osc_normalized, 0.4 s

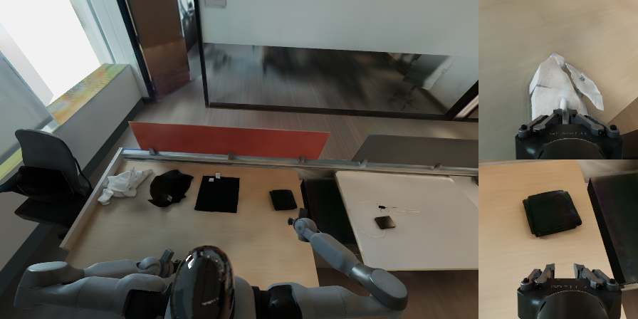R 468 -407 175, 52 -7 -85, -14 -99 0, 32. L 205 170 83, 27 -50 -82, -52 -79 32, 9. Camera -79 -62 1328, 66 0 -75, 4 -100 3

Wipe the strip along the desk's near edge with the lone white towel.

[0.000, 0.000, 0.000, 0.000, 0.000, 0.000, 0.36, -0.009, 0.669, -0.003, 0.109, -0.089, 0.225, 1.00]
